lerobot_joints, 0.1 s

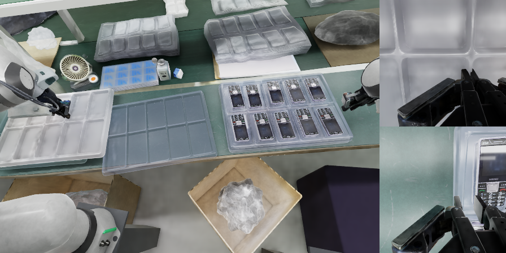R joints -13 13 7 -133 0 152 -18, 543 -438 86, 9 2 -100, -22 98 0, 24. L joints 22 6 12 -145 -3 151 23, 382 651 73, 0 0 -100, -24 97 0, 5. Camera 74 13 705, 45 16 -88, 17 -98 -9
{"right_j1.pos": -12.9, "right_j2.pos": 13.4, "right_j3.pos": 7.3, "right_j4.pos": -132.9, "right_j5.pos": -0.2, "right_j6.pos": 151.5, "right_j7.pos": -18.4, "right_grip.pos": 27, "left_j1.pos": 21.6, "left_j2.pos": 6.0, "left_j3.pos": 11.9, "left_j4.pos": -144.8, "left_j5.pos": -3.2, "left_j6.pos": 151.5, "left_j7.pos": 22.8, "left_grip.pos": 6}

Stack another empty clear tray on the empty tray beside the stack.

{"right_j1.pos": -12.9, "right_j2.pos": 13.4, "right_j3.pos": 7.3, "right_j4.pos": -132.9, "right_j5.pos": -0.2, "right_j6.pos": 151.5, "right_j7.pos": -18.4, "right_grip.pos": 28, "left_j1.pos": 25.0, "left_j2.pos": 9.7, "left_j3.pos": 13.6, "left_j4.pos": -139.8, "left_j5.pos": -4.7, "left_j6.pos": 149.5, "left_j7.pos": 29.3, "left_grip.pos": 0}
